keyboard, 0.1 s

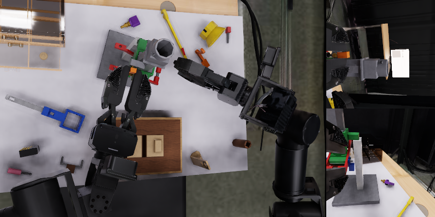R 259 680 130, -77 46 44, 46 88 -12, 26. L 122 591 91, 28 9 95, 96 4 -29, 13. Camera 876, 30 95 4, 95 -30 0

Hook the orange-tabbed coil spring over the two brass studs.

R> x1 L> z14
